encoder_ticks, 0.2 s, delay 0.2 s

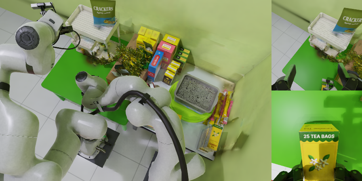R joints 43 47 32 -97 -33 135 69, 218 379 7, 0 -1 -100, 39 -92 1, 55. L joints 10 -62 19 -144 29 127 -16, 317 509 543, 58 40 -71, 57 -82 1, 91. Camera -68 -78 1239, 35 17 -92, 43 -90 0
2539,2583,2407,941,1672,3579,2838,55,2162,1346,2261,411,2378,3497,1867,91

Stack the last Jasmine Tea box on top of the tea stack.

2499,2503,2450,907,1711,3534,2815,55,2162,1346,2261,411,2378,3497,1867,91
